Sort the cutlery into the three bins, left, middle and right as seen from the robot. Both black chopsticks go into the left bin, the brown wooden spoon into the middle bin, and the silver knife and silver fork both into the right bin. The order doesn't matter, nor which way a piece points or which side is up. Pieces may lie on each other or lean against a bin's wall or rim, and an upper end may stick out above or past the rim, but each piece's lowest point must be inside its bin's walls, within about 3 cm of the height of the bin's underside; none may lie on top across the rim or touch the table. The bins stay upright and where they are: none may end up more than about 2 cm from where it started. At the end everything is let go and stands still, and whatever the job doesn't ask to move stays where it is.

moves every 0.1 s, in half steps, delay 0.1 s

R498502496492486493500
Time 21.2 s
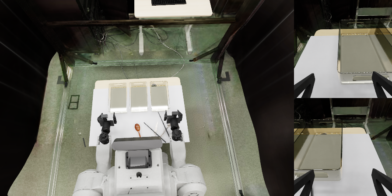C568 R550803347496536593600501504089e552794189 L426805344497536593600501503089e438795185

R496506495483474486500 L499504497
R497504494477458476460 L499504497
R500500496475450467460 L499504497
R496502495474444460460e698470568 L498504499
R496504491472436452479e723452589
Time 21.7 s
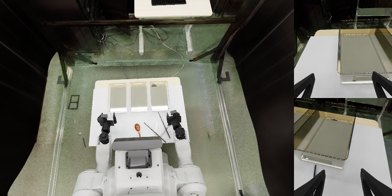C568 R548806345481550584596492526047e570793192 L426805344497535593600501503089e438795185

R491508488472428445495e742430609
R493510484472420436500e760406633
R495512481473412425500e773378655
R498516476476402417500e780352679
R501520470480390406500e783322699
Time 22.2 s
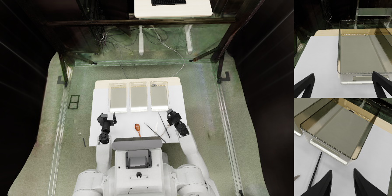C568 R544807344470562572582478553033e595788203 L426805344497535593600501503089e438795185

R505524466486378395500e777298717
R508530461493364386500e765278726
R514536455502348379500e745270729
R523538451508338376500e722270720
R533544445514328374500e695278707
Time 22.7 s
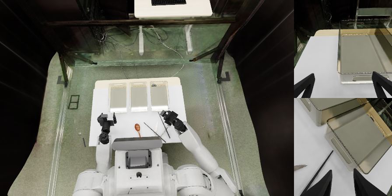C568 R536806342461570560553463576033e616778219 L426805344497535593600501503089e438795185

R543548444517322376500e667292689
R551550442521318378500e639312668
R562552443520318383500e611338648
R570554445519320389500e583366630
R572550451518326395500e557396610
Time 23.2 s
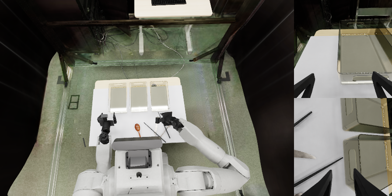C568 R528808337453576544496448585033e631763237 L426805344497535593600501503089e438795185

R571548455517334401500e536426599
R568542465516344410500e517452588
R559534476516358419500e501474579
R549524486514372430500e488492574
R534516496513386441500e480506567
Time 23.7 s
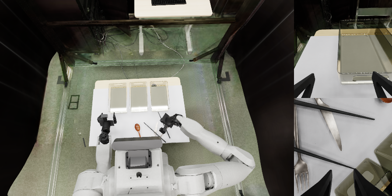C568 R532815328463592516420460544033e635755251 L426805344497535593600501503089e438795185

R518508505514400451500e474512561
R501502507515412460500e475514557
R491496508514430471500
R492494507513444477500
R496496507511464485500
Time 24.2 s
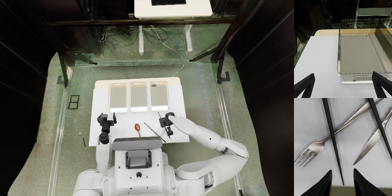C568 R535819325490599507405492471033e631757262 L426805344497535593600501503089e438795185

R497498505508476491500e506476531
R499496506505488496500e508474527
R503488515505496498500e507478520
R512484523506502497500
R507494511
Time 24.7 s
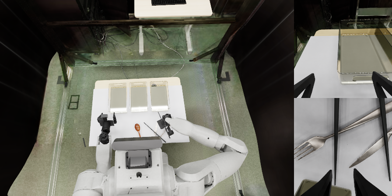C568 R533820325494599510410499457033e631755266 L426805344497535593600501503089e438795185

R503496506
R502498504
R502498504
R502498504
R502498504
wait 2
R502506501
R502512501
R504520500500502500500e507484511
R505524498e508478514
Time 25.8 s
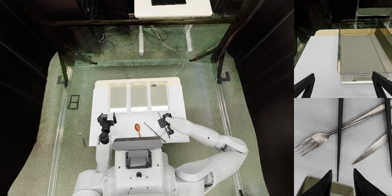C568 R533820325494599511410499457033e631754266 L426805344497535593600501503089e438795185

R514538508500508500500
R519550523505512498500
R510558506500508500500
R501554489e496500507
R494536490e498492515
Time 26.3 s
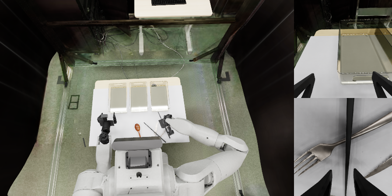C568 R537831327496599512407500463033e631754267 L426805344497535593600501503089e438795185

R500516504
R500510504
R500510500
R501510498
R500510500
R500510500
R500510500
R500510500
R500510500
R500504500
R500498500
R500500500500500500467
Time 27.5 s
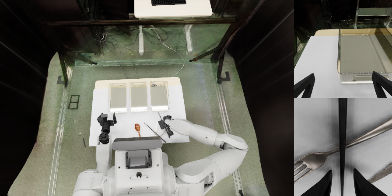C568 R536833326495599511407499462033e631752269 L426805344497535593600501503089e438795185

R500502500500500500467e503484515
R498502499500500500481e503486515
R500500500500500500504
R500500500
hold
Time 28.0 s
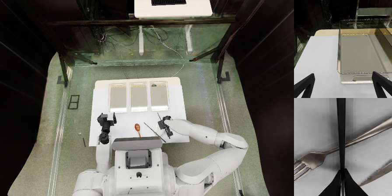C568 R535833326495599512408499462006e631751270 L426805344497535593600501503089e438795185

R500504496
R500504496
R502504497
hold
hold
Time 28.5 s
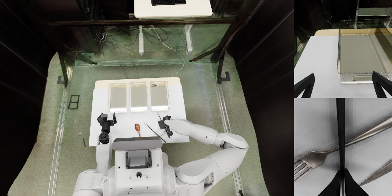C568 R535833326495599512407500462007e631751270 L426805344497535593600501503089e438795185

hold
hold
R498500499497500501493
R498500499497500501493
R500500500500500500495
R500500500500500500495
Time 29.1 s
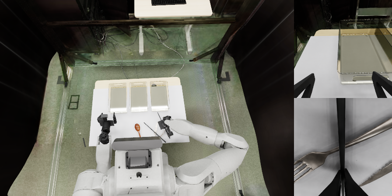C568 R535833326495599512407499462006e632751270 L426805344497535593600501503089e438795185

R500500500500500500495
R500472488
R500446475
R504412477
R501388494
R503394511
R503412511e515454518
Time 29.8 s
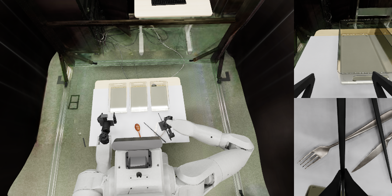C568 R536817321495599510407499463006e635745269 L426805344497535593600501503089e438795185

R502452505e509470512
R502478508
R502492508
R502498504
hold
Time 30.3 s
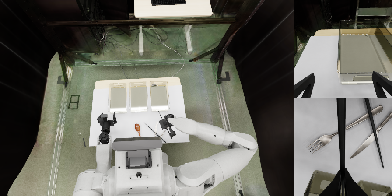C568 R535808321494599511408499462006e636741272 L426805344497535593600501503089e438795185

R485494514500504500495
R468490528500506500495
R428482558502512501495
R397474580503518502495
R376470597502524504495e393548621
R362466606501528503495e373540630
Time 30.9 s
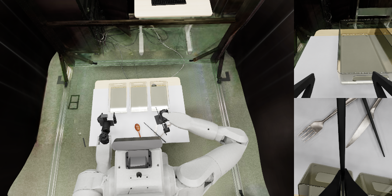C568 R526806330497599511404500471006e627746282 L426805344497535593600501503089e438795185

R354464612502534501495e357532635
R342464617502540501495e342524636
R329462619502546501495e325516638
R317460624502550501495e310504636
R304460626500552500495e294490636
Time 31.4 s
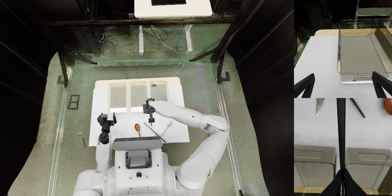C568 R504803348499599512400499492006e606752302 L426805344497535593600501503089e438795185

R294460629500556500495e280478633
R283462628500556500495e266468625
R274462627500558500495e255456616
R268468621500554500495e247450602
R264474617501552498495e240444590
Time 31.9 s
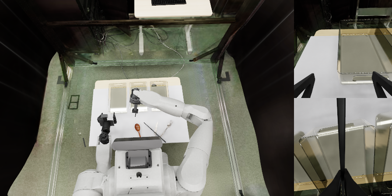C568 R481800365501599512401499516006e581751318 L426805344497535593600501503089e438795185

R263490610503548499495e237446571
R264504603503544499495e233448553
R287534588503536499495e254460533
R310564576503528499495e271474515
R348604557503522499495e307498496
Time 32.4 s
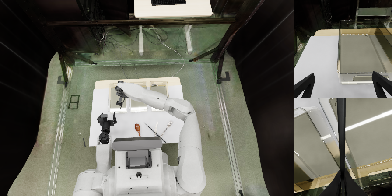C568 R457802378504599511406500533006e554747326 L426805344497535593600501503089e438795185

R385638541503516499495e340520478
R422642525503510499495e376532471
R453636506e411540466
R480596491e451532472
R496550491
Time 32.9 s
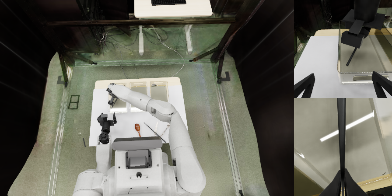C568 R441829383506599511409501541006e529751323 L426805344497535593600501503089e438795185

R502512505500500500514
R500496509502500501514
R499496506502500501512
R498496503
R500496504
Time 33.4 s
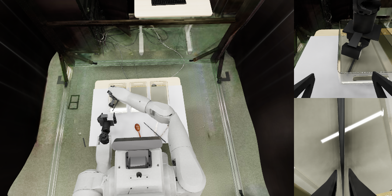C568 R441831383505599511409500541018e528753322 L426805344497535593600501503089e438795185

R500496504
R498498503
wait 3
R503476499
R504454498
R510416494501492498516
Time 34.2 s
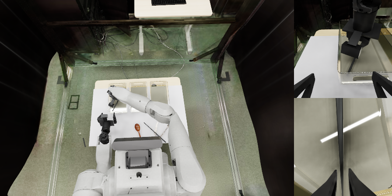C568 R440829383505599511409500541018e530752323 L426805344497535593600501503089e438795185

R517392491503484499516
R534404476504478500509
R553428463505476498500
R573466447505474496500
R578494439505472496500
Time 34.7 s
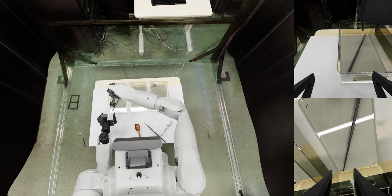C568 R446806377502599516403498525033e545745328 L426805344497535593600501503089e438795185

R583504434506468497500
R584504433505466498500e611486491
R587504427507462499500e615488484
R592502428508458498500
R594500422509454500500
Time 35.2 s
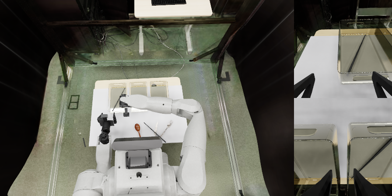C568 R465806360498597522400499493033e571743326 L426805344497535593600501503089e438795185

R598502416509454500500
R608502407509450500500e640512428
R614500399510446503500e650516406
R621508387509444505500e659514386
R634516369507442504500e669500368
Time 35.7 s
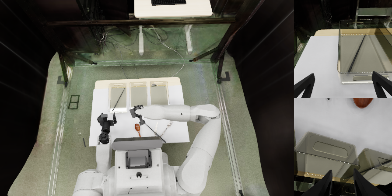C568 R483804344486595528410500457033e598742315 L426805344497535593600501503089e438795185

R635524367505444503500e666494357
R638530367505446503500e660486347
R628544375503454502500e642488351
R618558381502460501500e623488356
R597558401500470500500e594494379
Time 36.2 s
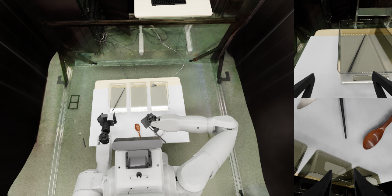C568 R500808327474592528425500433033e620742297 L426805344497535593600501503089e438795185

R573552424499480497500e564498407
R544534454498492496500e534500448
R515516481
R496500495
R497498498
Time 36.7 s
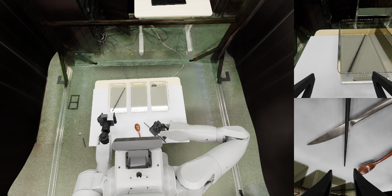C568 R512816316473593525433501425033e631741282 L426805344497535593600501503089e438795185

hold
hold
R494524499
R491548500
R489568496497502501500
R494582494e481550485
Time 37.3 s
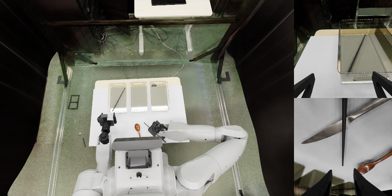C568 R510820316471592526434500425033e630743282 L426805344497535593600501503089e438795185

R497560494e487544479
R499546490
R501540489
R500526496
R501516498
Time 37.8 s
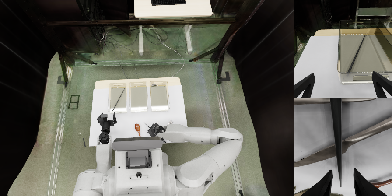C568 R509831316471593525433499426033e627750280 L426805344497535593600501503089e438795185

R500510496500500500467
R501508494500500500467e499512486
R503506495498500499481e501512487
R502508492
R503478495
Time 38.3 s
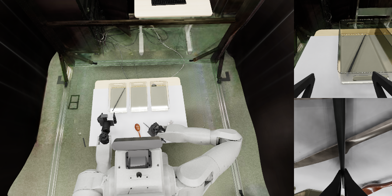C568 R509832316471592525433499426005e627751279 L426805344497535593600501503089e438795185

R503448495
R502412501
R501388507
R502400508
R503418506
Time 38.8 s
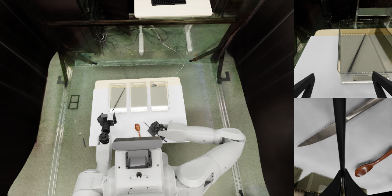C568 R509816315472593524433498426005e629747280 L426805344497535593600501503089e438795185

R503458502e507470516
R503486502e505480512
R503496506
R502498508
R503500502
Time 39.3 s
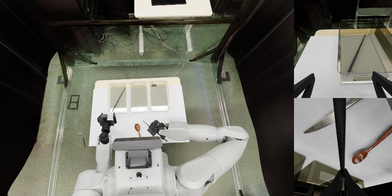C568 R508807315471593524433498425005e630743282 L426805344497535593600501503089e438795185

R503500502
hold
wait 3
R484500516
R469498531500502500496
R431494565502506501496
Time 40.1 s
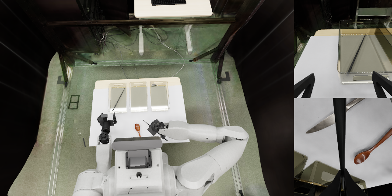C568 R508808317472593524432499426005e628743284 L426805344497535593600501503089e438795185

R401490586502508501496e409520605
R381488605502512501496e385514621
R371482618503514502496e373508623
R363484625503516502496e361508616
R355486630502518501496e349504612
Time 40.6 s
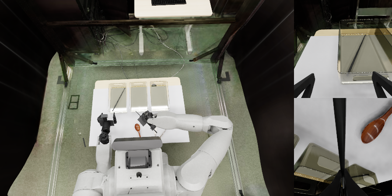C568 R490807335475593527426499432005e611747302 L426805344497535593600501503089e438795185

R348488635502520501496e337502605
R341488640502522501496e325496601
R336488644502522501496e316492593
R332486646502522501496e309486585
R333488645502520501496e308482575
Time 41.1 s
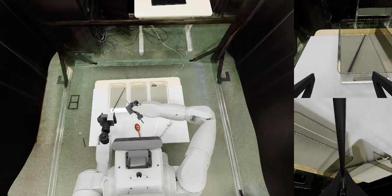C568 R467808359479593530418500442005e584748318 L426805344497535593600501503089e438795185

R334490643502518501496e305478564
R341506635501516503496e307480552
R347520627501514503496e309482537
R374552601499510502496e335496519
R399582576e360512503
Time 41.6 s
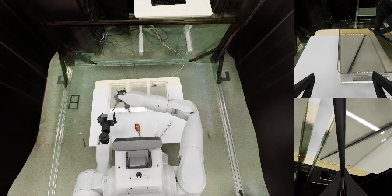C568 R447809379481593532414499450005e560747326 L426805344497535593600501503089e438795185

R435598546e398526490
R466604515e433536480
R487578490
R500548491
R497518501502500501514
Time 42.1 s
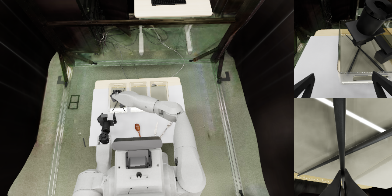C568 R437829386482593531413500451005e542752325 L426805344497535593600501503089e438795185

R494498506502500501514
R495496502500500500512
R496498500
R494496499
R496496500
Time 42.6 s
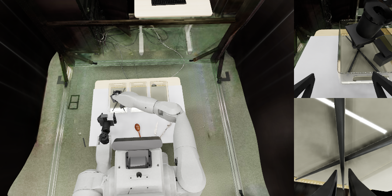C568 R437830386482593532412500452017e542752324 L426805344497535593600501503089e438795185

R496496500
hold
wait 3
R502480497
R505460496
R512422486500500500516
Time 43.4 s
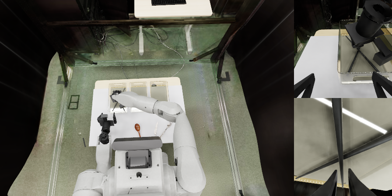C568 R436827385482593531412499452017e544751325 L426805344497535593600501503089e438795185

R522398478498502499517
R537406454495504497510
R553426436494504494500
R564460407491506495500
R575486393489506496500
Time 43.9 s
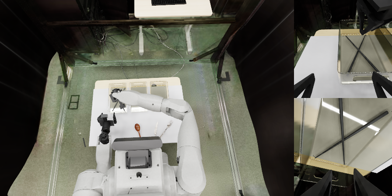C568 R443806375486595529411500455033e555747327 L426805344497535593600501503089e438795185

R578502386485508494500e584510481
R583510382483510493500e580514476
R581508381485508494500
R580510375485508494500
R582516379483510493500
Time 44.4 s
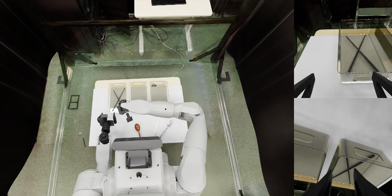C568 R461804346492598518408500461033e573749322 L426805344497535593600501503089e438795185

R581520378482510495500
R581532381484508496500
R580542382485508494500e568516458
R573556392485508494500e561520454
R566558404489506496500
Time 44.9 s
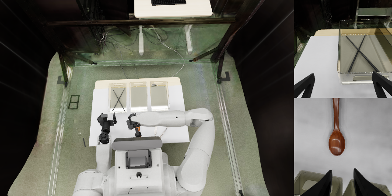C568 R480810317497600505405499469033e589753313 L426805344497535593600501503089e438795185

R549556426492504498500
R541556440493504496500
R523540463
R513526477e513530466
R505514491e509524473
